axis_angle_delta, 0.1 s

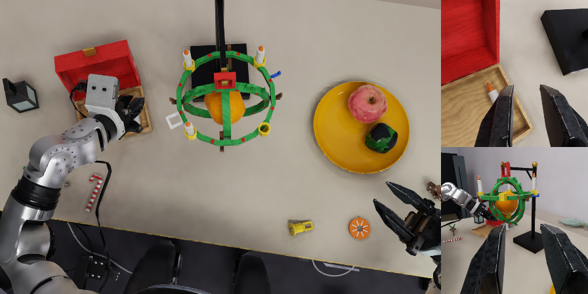R 258 -242 212, 44 86 26, 89 -46 -1, 30. L 374 194 83, 75 -21 -63, -5 -96 26, 22. Camera 136 -17 828, 23 5 -97, 19 -98 0

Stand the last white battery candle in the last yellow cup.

right position: 0.0 0.0 0.0; rotation: 0.83 -0.46 0.32 0.1
left position: -0.5 0.7 -1.3; rotation: 0.17 0.82 0.54 12.0; gripper: 2.2
